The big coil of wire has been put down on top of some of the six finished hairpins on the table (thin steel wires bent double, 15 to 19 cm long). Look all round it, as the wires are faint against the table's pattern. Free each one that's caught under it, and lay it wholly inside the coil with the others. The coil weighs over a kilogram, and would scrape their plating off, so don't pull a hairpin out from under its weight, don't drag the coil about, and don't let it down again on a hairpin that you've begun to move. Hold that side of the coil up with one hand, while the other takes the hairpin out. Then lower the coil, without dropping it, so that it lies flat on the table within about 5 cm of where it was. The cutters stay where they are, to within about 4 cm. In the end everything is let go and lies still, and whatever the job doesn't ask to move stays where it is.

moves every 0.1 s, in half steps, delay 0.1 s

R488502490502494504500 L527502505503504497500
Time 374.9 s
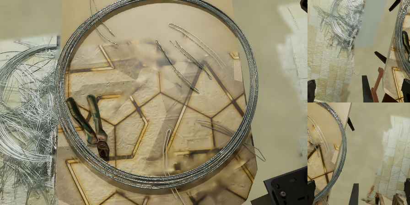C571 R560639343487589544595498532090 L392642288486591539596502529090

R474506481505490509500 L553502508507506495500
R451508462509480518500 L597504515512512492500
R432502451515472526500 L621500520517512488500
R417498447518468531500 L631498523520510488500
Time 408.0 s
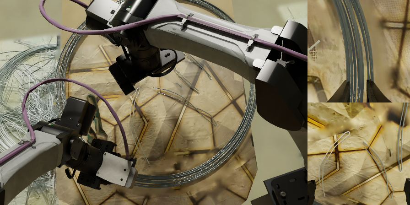C571 R479685328498600503583500555089 L464712278550586485469501405017

L497502495
L498502496
L497502497
L497502497
L497502497
L497500497
L497500497
L498500496
hold
L497500497
L497504497500500500515
L497506497500500500515
L500504497500500500530
L500502497502502501520
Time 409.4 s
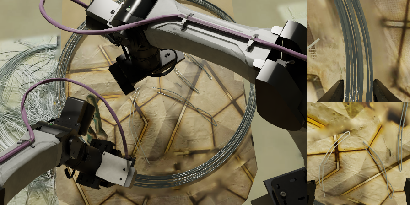C571 R479685328498600503583500555089 L463713278550585485470501405035

R496502505502500501500 L503476497502502501511
R494504511503500503500 L503450497
R487506518508500506500 L502406501
R481508526511498509500 L503368513506502499500
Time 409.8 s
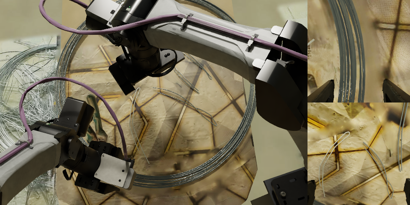C571 R479686328498600503583500555089 L463710277549585483471498404050

R476512535514498512494 L492384525506490499500
R473512542517496514494 L477416528500476503500
R469514550520496514493 L462464531495462503500
R468514554521496515500 L459484544495456503500
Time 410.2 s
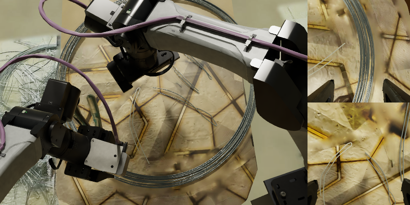C571 R476688331494599509583500556083 L461693282551585490478501402050

R464512556523496516495 L459490562500452503500
R465514557523496516500 L460490573505450504500
R466514560523496516495 L461490582509450505500
R466512563523496516500 L460494586511450506500
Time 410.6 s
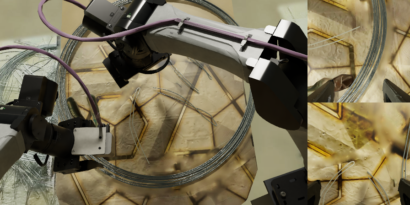C571 R471690336487598517581500558077 L454692288552585498504495400050

R465512564524496518494 L457496589509448508500
R463510563523496519500 L453498594509448508500
R461510566523496519494 L451496597511446509500
R458510569523496519500 L448496597509446510500
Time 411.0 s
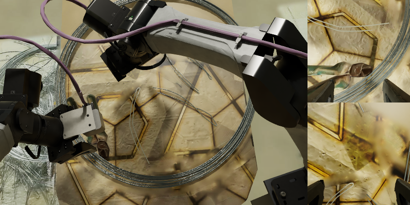C571 R467693343479594526580500560069 L447693298550586511534492406050

R456510572526496519494 L448496597511446512500
R457510571526496519495 L445494600511446512500
R457508571526496519493 L442494600511444512500
R457506571526496519500 L438492602511444512500
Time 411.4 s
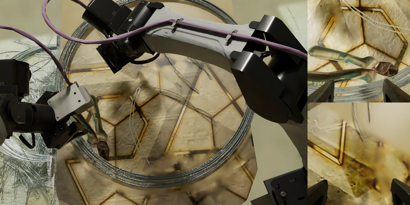C571 R462696350473590533579500562062 L441694307544587520555492417050

R460504570525496520494 L437492604513444513500
R461504569526496522500 L437490604513444513500
R464502561525496520495 L437490604513442513500
R468500554523496519500 L436488605513442513500
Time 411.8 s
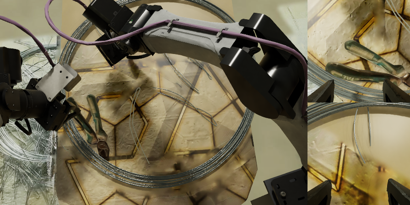C571 R457700357467585540577500564055 L434695318535589529575492435050

R468500551520498517500 L436488602513440513500
R469502550517498514500 L434488601513440513500
R472506549514500512500 L440494594513442513500
R471504551514500512500 L446496587514444514500
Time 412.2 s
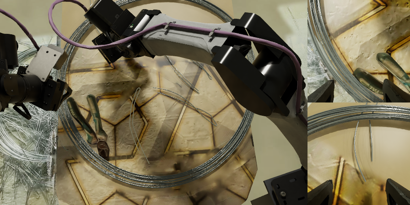C571 R454704361463582544576499565053 L427696329524590536590493458050

R468496551516500516500 L455514585514456514500
R468490551517500517500 L461528587515466513500
R468488548516500516500 L471540585515476513500
R469490547516500516500 L480546580517482511500
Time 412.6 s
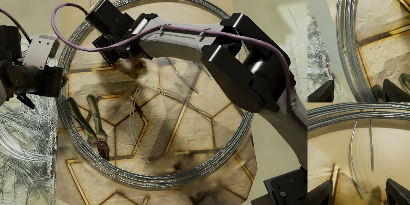C571 R452710364462581545575499566053 L421702337515592537597494477050

R474482544514500514500 L485522565518488513500
R481474536513502513500 L488496558521492512500
R483466533511502512500 L491476552521496512500
R483464533511502512500 L492472548521498512500
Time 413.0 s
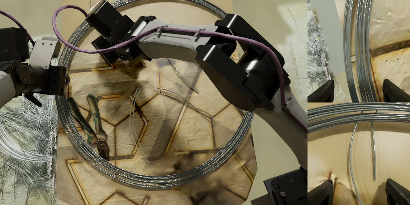C571 R451712366461579546575499566053 L420710340512592537598494483050

R483466530511502512500 L493474543518498513500
R484468528511502512500 L492476540518498513500
R487474525508500509500 L493478536515498510500
R493482518505500507500 L494484526512500507500
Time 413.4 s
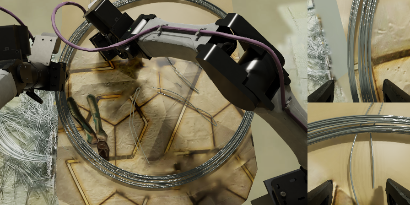C571 R449710368459577549576499565053 L420708343509591541599498483050

R495490509 L494490516507500504500
L498496506
R499504494
R499504494
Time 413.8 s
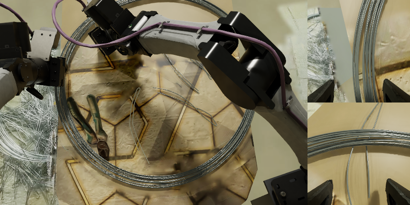C571 R448708370457575551576499565053 L419706346507589545599501484050

R499504494
R499504494
R499504494
R501504496
R503504497
R503504497
R503504497
R501504498
R501504498
R501504498
R503504500
R503504500
R503504500
R501504498 L508502496
R501504498 L515506494
R501504498 L516516506
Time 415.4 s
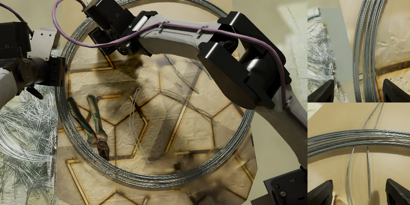C571 R448708370457575550576500565053 L420706346507589545599501483050

L514526517
L508536515
L503542513
L501530508
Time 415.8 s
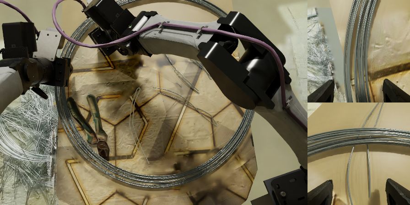C571 R448708370457575550576500565053 L422710347508589544598501482050

L501520508
L501518506501496498495
L502520501500496500495
L501520498498496499490
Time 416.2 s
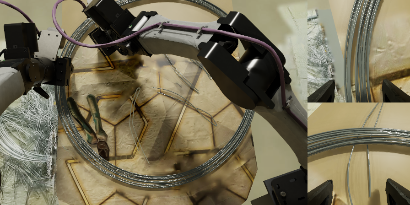C571 R448708370457575550576500565053 L421710348508589546598501482046

L503520497498496499490
L503520497497496497490
L503520497496496499490
L502520494496496499490
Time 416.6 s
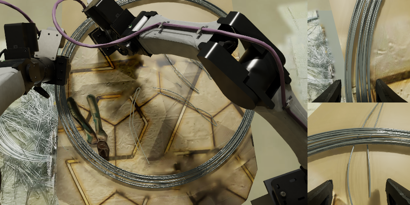C571 R448708370457575550576500565053 L422711348507589546598501482031

L501512496497498500490
L500504497500498500490
L499500502500500500490
L499500502500500500490
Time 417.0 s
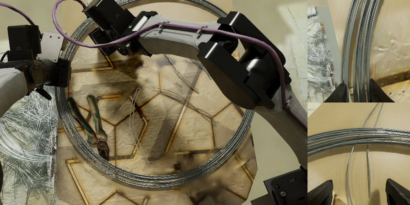C571 R448708370457575550576500565053 L422713348507589545599501484020

L500498500500500500491
L500498500500502500495
L500500500500502500495
L500480503501502506495
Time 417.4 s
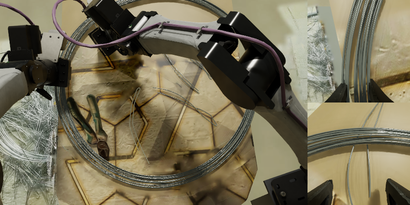C571 R448708370457575550576500565053 L422713348506589545599501485019

L502460504502502510505
L502440504503502515500
L505422504504502517500
L505412504506502518500
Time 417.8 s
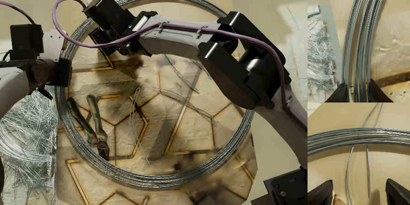C571 R448708370457575550576500565053 L421712347502590543599505486019

L508402506508504515500
L508404512513506513500
L510400519515508510500
L509406523518508507500
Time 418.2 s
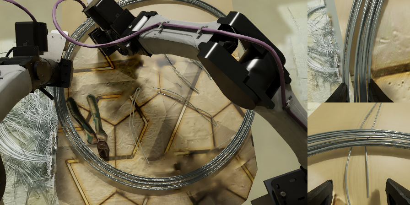C571 R448708370457575550576500565053 L421710345496592540599510487019

L509410523516510506500
L508416525517510504500
L508416525517510504500
L508416525517510504500
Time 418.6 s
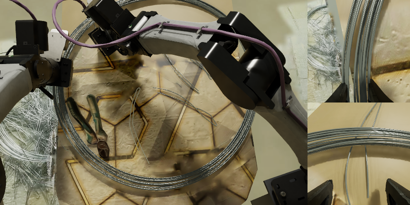C571 R448708370457575550576500565053 L421710345495592539599510487019

L508418525517510504500
L508422525519508503500
L508436525517508501500
L505456522514506502500
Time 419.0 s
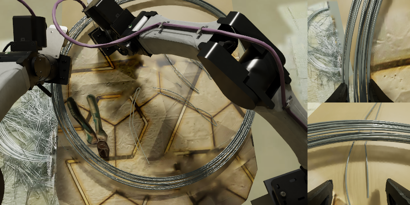C571 R448708370457575550576500565053 L422702345495591542598512485019

L503476521511504499500
L500490516508502499500
L498492514507500498500
L500492513507500498500
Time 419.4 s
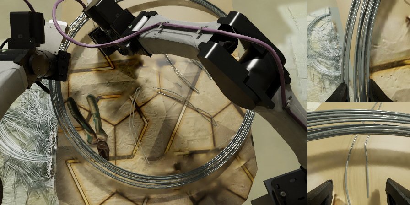C571 R448708370457575550576500565053 L423700346495590543598513483019

R492512504 L500492513507500498500
R481526507 L501494511506500499500
R479528513 L499494510
R477516518 L499496507
R484506516 L498498506
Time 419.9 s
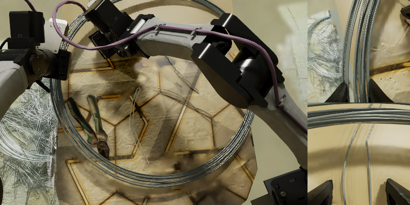C571 R447713371457576550576500565053 L423700347496589545598513483019

R490510509 L499498504
R495518506
R499524502
R501530498
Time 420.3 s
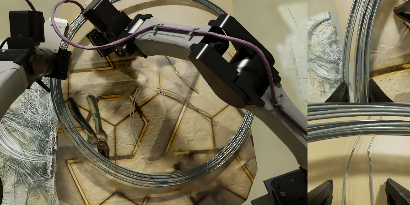C571 R445713373456574551576500565053 L423699348496589546598513482019

R504536495
R506544492
R510550491497500495500
R513550487495500493460 L497504497
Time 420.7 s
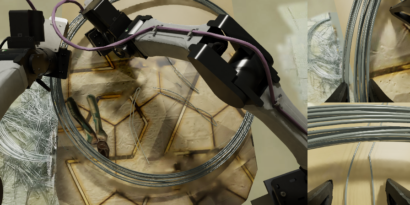C571 R444713374455572553576500565053 L423699348496589546598513482019

R514550486494500492460 L497504497
R516550484491498490467 L497504497
R518550484491498490475 L498502499
R518550484491498490475 L500504497
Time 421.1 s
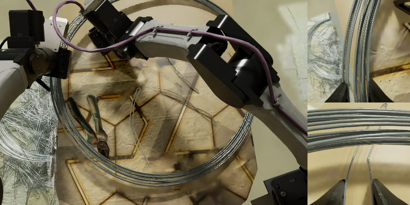C571 R444713374454571554576500565027 L423699348496589546598513482019

R518550484491498490475 L500504497
R513512487491500490490 L498504499
R509474489491500490490 L498504499
R516470484491500490490 L500502497
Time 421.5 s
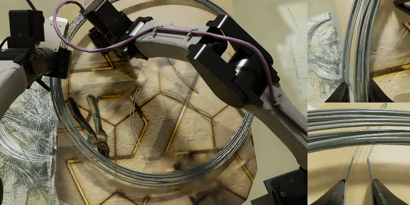C571 R444713374454571554576500565027 L423699348496589546598513482019

R522466479492500491490
R520470483495500493490
R517472483494500495490
R512474489
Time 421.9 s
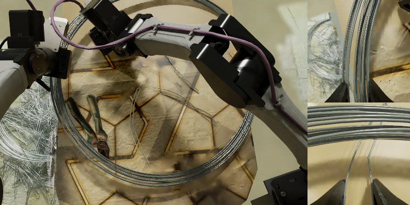C571 R446712373457574552576499565027 L423699348496589546598513482019

R509474489
R509474489 L498504499
R510474491 L500504497
R509476492
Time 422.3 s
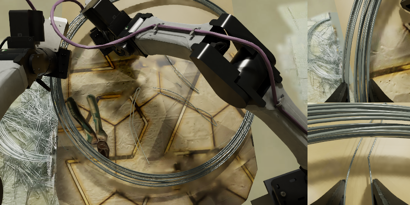C571 R446712372458575551576499565027 L423699348496589546598513483019

R503478497
R496482502
R493484505503500505490
R491484505506500505490
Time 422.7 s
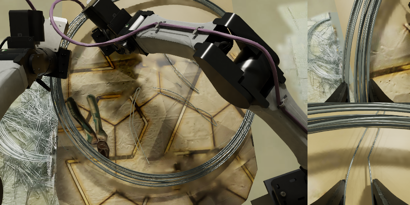C571 R448711371460577550576498565027 L423699348496589546598513483019

R492484506505500504490
R491484505505498504490
R489486507503498505490
R489486507503498505490
R491486505505500504490
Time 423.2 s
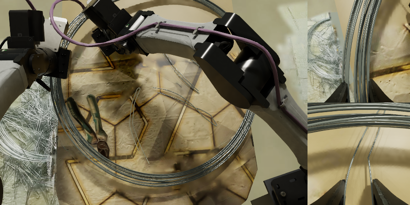C571 R448711371459577549576499565027 L423699348496589546598513483019

R492486506505500504490
R492488506505500504490
R493488505
R496490505
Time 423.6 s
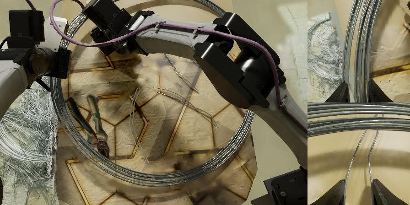C571 R447710371458576550576499565027 L423699348496589546598513483019

R497492503
R499494502
hold
hold
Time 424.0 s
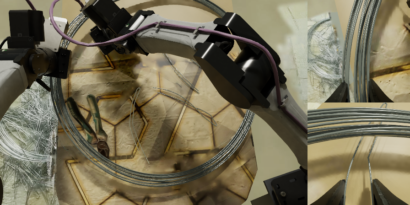C571 R447709371457575550576500565027 L423699348496589546598513483019

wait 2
R516500484
R531500469
R555504447
R562504435
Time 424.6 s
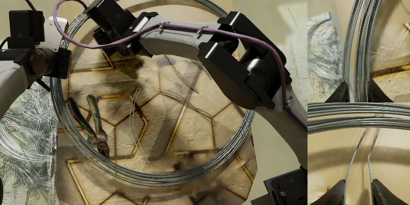C571 R451708369458575551576499565027 L423699348496588546598513483019

R563508427
R560508431
R547514443
R537518458
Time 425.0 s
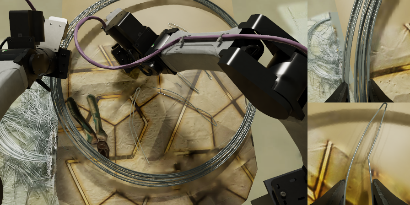C571 R462708357458576550575498566027 L423699348496588546598513483019

R523528472
R519536477
R515544482
R514548483
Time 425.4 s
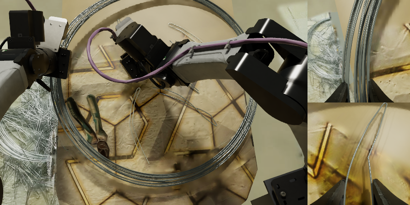C571 R466710353457574551575498566027 L423699348496588546598513483019

R510540488497502500520
R507536488496502499520
R506534489495502496518
R510536488494502495500
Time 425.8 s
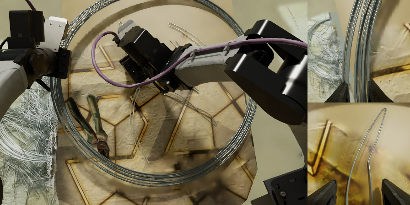C571 R466710353455573552576499565045 L423699348496588546598513483019

R512538486494500495500
R512538486494500495500
R510514488494500495500
R509486489494500495500
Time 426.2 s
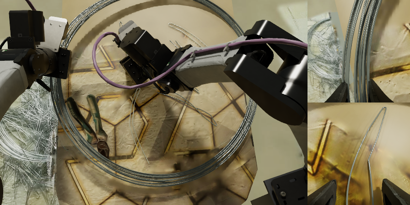C571 R467711352456573552576499565046 L423699348496588546598513483019

R507440488494500495500
R503394487
R495356472502500501528
R489342457502500504528
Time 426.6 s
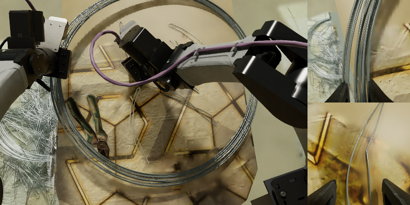C571 R468705350458576550576499565052 L423699348496588546598513483019

R499374445500500500531
R508410447497502495517
R517454467495504491509
R519480487496504492500
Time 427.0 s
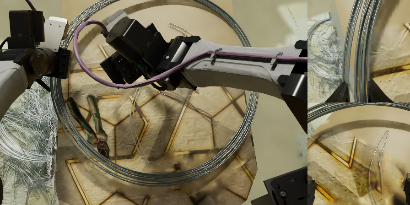C571 R465685342455573551575500566089 L423699348496588546598513483019

R514488499497504495500
R510484503
R507482504
R503478505
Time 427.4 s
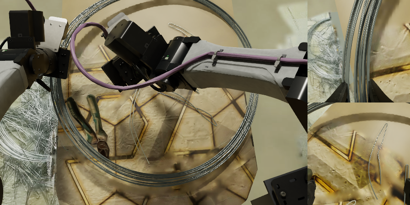C571 R467686341457576550575499566089 L423699348496588546598513483019

R502478507
R499478507
R499484504
R499494502
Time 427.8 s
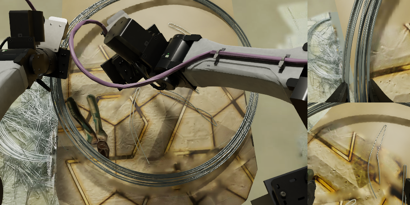C571 R467684341457575550576499565089 L423699348496588546598513483019

hold
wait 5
L497518500499500494500
L494536501498500490500
L496552502497500487500
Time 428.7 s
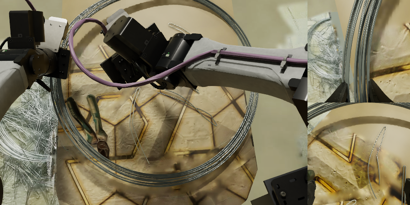C571 R466683341457575550576499565089 L423700348496589546598513483019

L495560503497502485500
L496554505499502486500
L496550505497502487500
L498540506499502489500
